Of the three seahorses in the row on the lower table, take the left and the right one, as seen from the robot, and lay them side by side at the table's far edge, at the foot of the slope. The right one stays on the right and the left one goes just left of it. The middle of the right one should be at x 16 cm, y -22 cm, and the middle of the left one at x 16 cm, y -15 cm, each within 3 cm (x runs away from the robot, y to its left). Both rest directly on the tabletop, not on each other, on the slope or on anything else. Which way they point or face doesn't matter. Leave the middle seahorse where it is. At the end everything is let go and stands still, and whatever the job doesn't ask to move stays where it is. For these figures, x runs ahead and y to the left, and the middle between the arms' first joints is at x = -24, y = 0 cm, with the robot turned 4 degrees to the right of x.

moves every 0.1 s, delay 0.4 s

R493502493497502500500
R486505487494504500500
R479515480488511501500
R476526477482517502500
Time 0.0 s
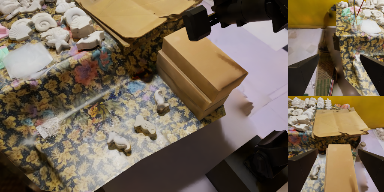C558 R537586362459564564584499555086 L404589281459567562584501554086

R477532478480524502500
R481534480479528502500
R484536484481533501500
R486536485482537501500
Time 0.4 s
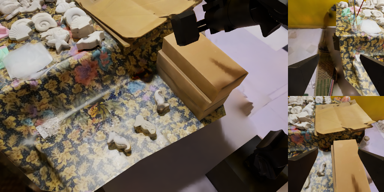C558 R529591354467573559590507542086 L404589281459567562584501554086

R488538486485540500500
R488540486486541499500
R489542487490542497500
R489544487492542495500
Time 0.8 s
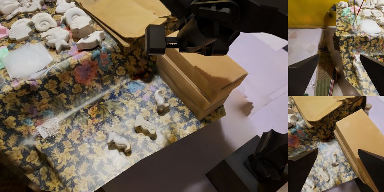C558 R523603347486586549599514503086 L404589281459567562584501554086

R491546488495538494500
R492546490497534494500
R495537493499523495500
R497527495500515496500
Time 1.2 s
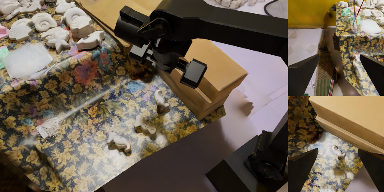C558 R517621341518593532580506440086 L404589281459567562584501554086

R499514498500506498500
R499505499
hold
hold
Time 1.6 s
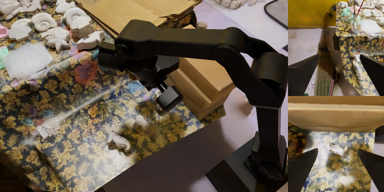C558 R515635339533592522555500416086 L404589281459567562584501554086

hold
hold
hold
hold
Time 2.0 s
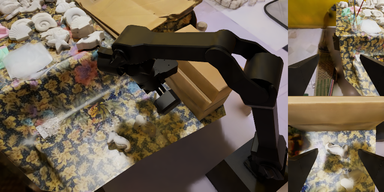C558 R514638338535591521552500415086 L404589281459567562584501554086

hold
R502509502
R504518503
R506524503
R505526503
R504522502
R503517503
R503511502
R502509501
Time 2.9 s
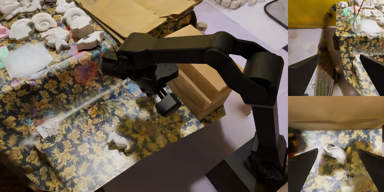C558 R516645339534592521552500415086 L404589281459567562584501554086

R501505500
hold
hold
hold
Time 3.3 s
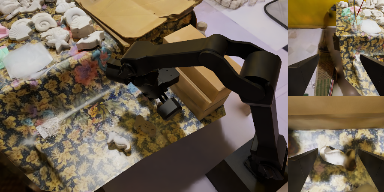C558 R517651340534592521552500415086 L404589281459567562584501554086

R500499501500500500460
R500499500500500500460
R500500500500500500460
R500500500500500500460
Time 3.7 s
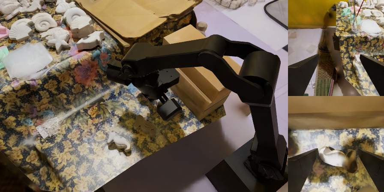C558 R517652340534592521552500415086 L404589281459567562584501554086

R500499500500500500460
R500500500500500500460
hold
hold
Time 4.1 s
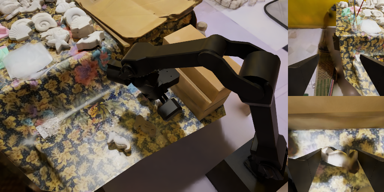C558 R518652340535592521552500415067 L404589281459567562584501554086

R495491499500498500490
R489482497500495500490
R473482503500479501490
R461488508499466501490
R462496524500464500490
R470500538501469499490
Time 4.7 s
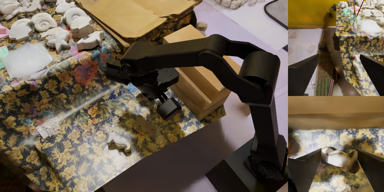C558 R516650340534592521553499415067 L404589281459567562584501554086

R486502542501483500490
R498503537500494500490
R504508524
R503512513
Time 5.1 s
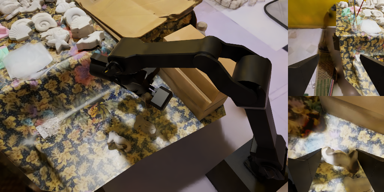C558 R504646345523592532583499444067 L404589281459567562584501554086

R502512505
R501510502
R501505500
R500502500
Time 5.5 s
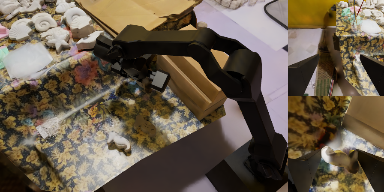C558 R503649358520592534588498453067 L404589281459567562584501554086

hold
hold
hold
hold
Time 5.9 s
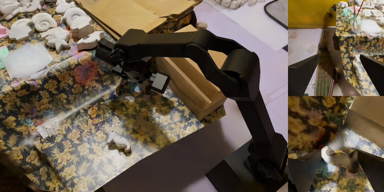C558 R503652359520592534588498453067 L404589281459567562584501554086

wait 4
R500500501500500500518
R500500500500500500518
R500500500500500500517
hold
hold
hold
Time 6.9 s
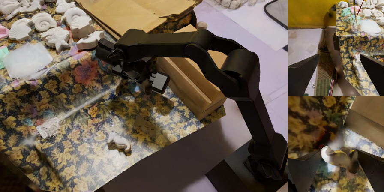C558 R503652359520592534588498453075 L404589281459567562584501554086

hold
R499489498
R498479496
R493475479497489500500
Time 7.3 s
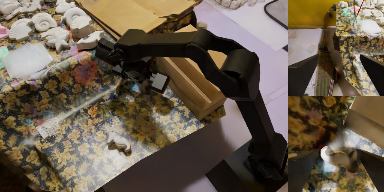C558 R503652359520592534588498453084 L404589281459567562584501554086

R490478463494478500500
R488484455493467501500
R488490454492463501500
R489494457494460501500
R489495457495458501500
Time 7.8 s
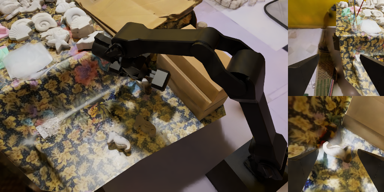C558 R502644354517593533592497461084 L404589281459567562584501554086

R489496458498458502500
R490496459500458503500
R489497458502458504500
R489497457503459505500
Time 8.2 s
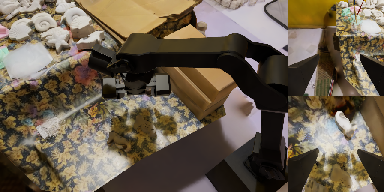C558 R497639334497596526598498520084 L404589281459567562584501554086

R489498456505463505500
R489499456506468505500
R491501464505478503500
R493502475503486502500
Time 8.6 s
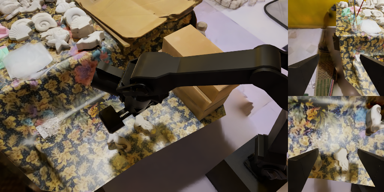C558 R493638318477596519570502571084 L404589281459567562584501554086

R497501488501494501500
R500501497
hold
hold
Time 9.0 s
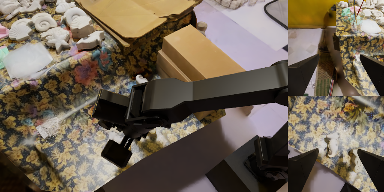C558 R490638304467593515544501590084 L404589281459567562584501554086

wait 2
R498510500500500500470
R494518500500500500470
R494525502500501500484
R494526502500501500505
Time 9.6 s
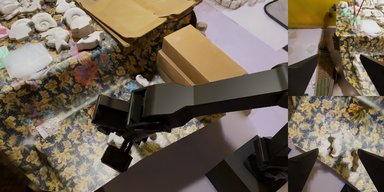C558 R489638303466593515541501591084 L404589281459567562584501554086

R496522502
R497517502
R498512501
R499510501
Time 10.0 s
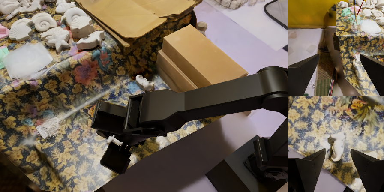C558 R487645303466593515542501591055 L404589281459567562584501554086

R499505501
R500502500
hold
hold
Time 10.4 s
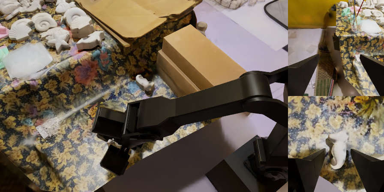C558 R486651304466593515542501591053 L404589281459567562584501554086

R500500500500500500460
R500500500500500500460
R500500500500500500460
R500499500500500500472
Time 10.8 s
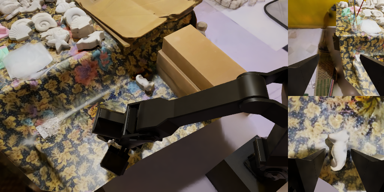C558 R486652304466593515542501591053 L404589281459567562584501554086

R500500500500500500472
R500500500500500500472
hold
hold
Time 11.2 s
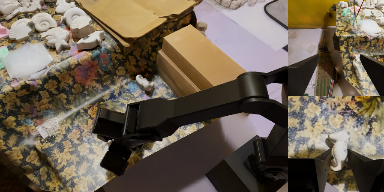C558 R486652304466593515542501591028 L404589281459567562584501554086

R502489500
R504477499
R508468519500504500490
R511466538500507500490
R511479555500509499490
R508494561500509500490
R506508562500510500490
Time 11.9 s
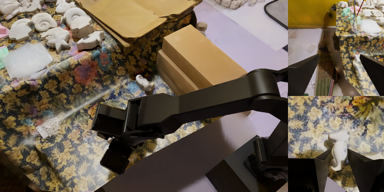C558 R487646304466593515543501590028 L404589281459567561584501554086

R505514562500509500490
R502518548500506500490
R500517536500504500490
R498518519
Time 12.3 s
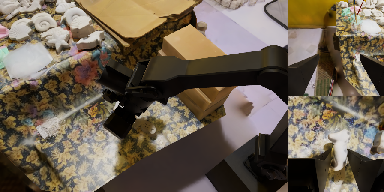C558 R491640326469593519554501584028 L404589281459567561584501554086

R498517510
R498514503
R498511501
R499506500
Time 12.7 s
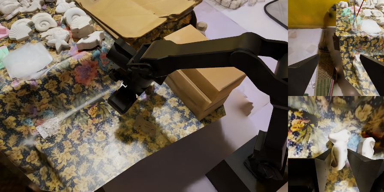C558 R492648345471593522562501579028 L404589281459567561584501554086

hold
hold
hold
hold
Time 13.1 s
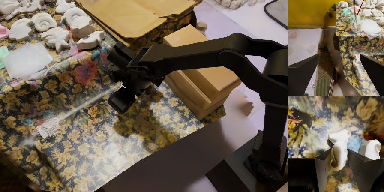C558 R491652345471593522561501579028 L404589281459567561584501554086

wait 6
R500499499500501500518
R501499500500501500518
R501500501500501500517
hold
hold
hold
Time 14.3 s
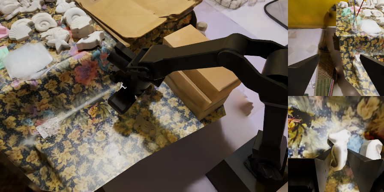C558 R491652345471593522561501579045 L404589281459567562584501554086

hold
R502486498
R504473497
R509455490
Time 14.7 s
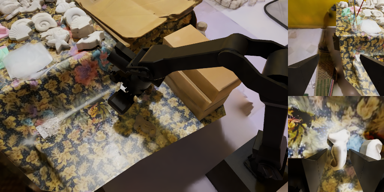C558 R491652345471593522561501579045 L404589281459567562584501554086

R514446485
R514458484
R512473487
R507490493
R503497498
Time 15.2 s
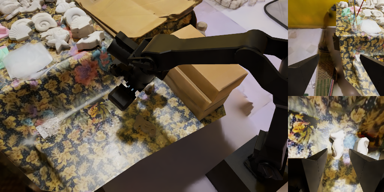C558 R494640343471593522561501579045 L404589281459567562584501554086

hold
hold
hold
hold
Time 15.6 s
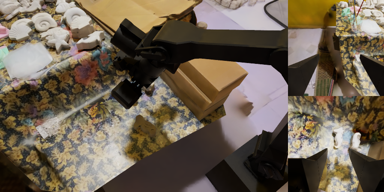C558 R497630338471593522561501579045 L404589281459567562584501554086

hold
hold
hold
hold
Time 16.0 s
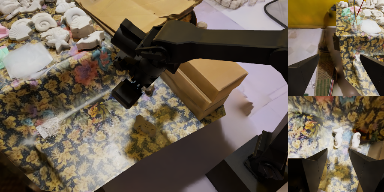C558 R497630339471593522561501579045 L404589281459567562584501554086

hold
hold
hold
hold
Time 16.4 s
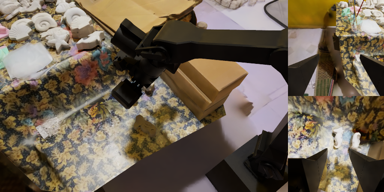C558 R497630339471593522561501579045 L404589281459567562584501554086

hold
hold
hold
hold
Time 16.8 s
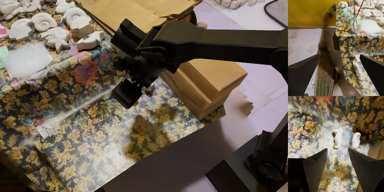C558 R497630339471593522561501579045 L404589281459567562584501554086

done
